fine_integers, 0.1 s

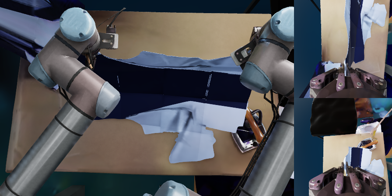R 625 -502 384, 13 -10 -99, -99 2 -13, 9. L 633 26 357, 13 6 -99, -99 2 -13, 9. Camera 322 -143 1250, 17 -1 -99, 0 -100 2
62487,-50174,38410,-21724,22269,-2559,892,63275,2564,35749,-21042,21444,-696,863

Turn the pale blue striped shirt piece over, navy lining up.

70616,-50435,31401,-21794,22329,-2474,0,71383,2431,28718,-21035,21499,-481,12
